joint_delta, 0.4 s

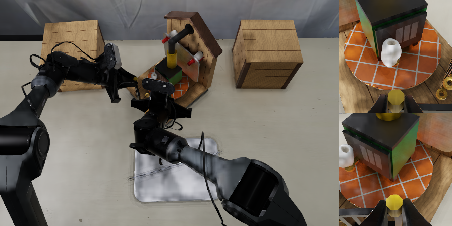R joints 55 124 -94 -57 57 98, 409 21 140, 78 -18 -60, -21 -98 1, 12. L joints 0 125 -93 -60 63 105, 472 123 135, 20 -76 -62, -97 -25 -1, 11. Camera 4 6 852, 45 0 -89, 0 -100 -1

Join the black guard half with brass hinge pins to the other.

R496499494507505500488 L496533487446472516489
